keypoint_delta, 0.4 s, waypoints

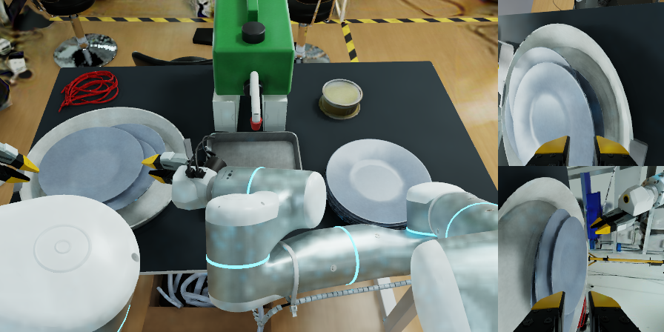R -209 723 580, -88 34 34, -31 -94 13, 25. L -483 745 577, 54 81 23, -74 58 -33, 24. Camera 845, 1 78 63, 100 -1 0

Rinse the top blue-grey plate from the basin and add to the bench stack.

R493500500499496502502505501 L498498500490506497498503501
